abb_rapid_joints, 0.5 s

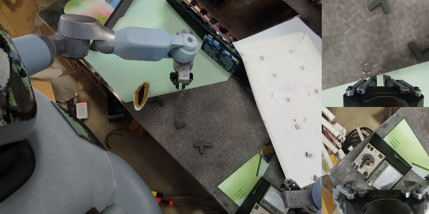R joints -2 29 -49 77 -26 32 -63, 459 -420 141, 0 0 -100, 62 78 0, 103. L joints 8 -70 41 -51 37 -12 68, 544 159 25, 1 0 -100, -73 69 -1, 15. Camera 105 -222 1100, 27 31 -91, 76 -65 0
T_ROB_R: MoveAbsJ [-2.2,28.7,-48.5,77.2,-25.8,32.2,-63.4], vmax, fine, tool0;
T_ROB_R: g_MoveTo 102.6;
T_ROB_L: MoveAbsJ [8.4,-69.8,41.2,-50.8,36.8,-11.9,67.8], vmax, fine, tool0;
T_ROB_L: g_MoveTo 15.1;

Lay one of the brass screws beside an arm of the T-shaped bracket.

T_ROB_R: g_MoveTo 103.4;
T_ROB_L: MoveAbsJ [8.6,-70.4,41.4,-49.7,37.1,-12.1,67.3], vmax, fine, tool0;
T_ROB_L: g_MoveTo 13.6;
